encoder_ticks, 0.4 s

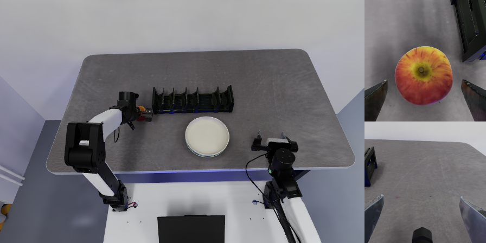R joints 8 1 1 -10 16 1, 238 -316 119, 97 -15 -21, -14 -99 2, 85. L joints -6 94 53 -14 -1 1, 396 257 52, 55 -6 -83, -11 -99 0, 84. Camera -193 31 904, 54 2 -84, -1 -100 -3
2137,2063,2059,1932,2226,2064,85,1982,3113,2648,1888,2037,2055,84

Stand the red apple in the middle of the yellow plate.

2137,2063,2059,1932,2226,2064,85,1981,3149,2651,1929,2036,2057,85
